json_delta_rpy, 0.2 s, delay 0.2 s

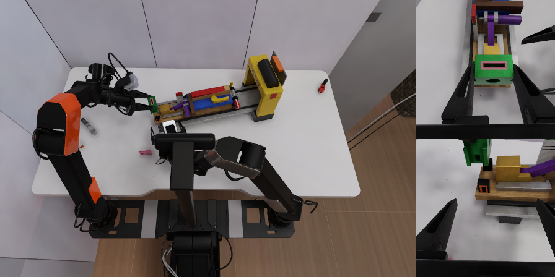R 288 101 87, 90 35 -27, 34 -94 -8, 97. L 357 154 142, 20 -83 -51, -97 -25 3, 44. Camera -178 -37 896, 46 -2 -89, -1 -100 2

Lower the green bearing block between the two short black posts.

{"left": {"position": {"x": -0.6, "y": 0.2, "z": -0.8}, "grip": 0.31}}
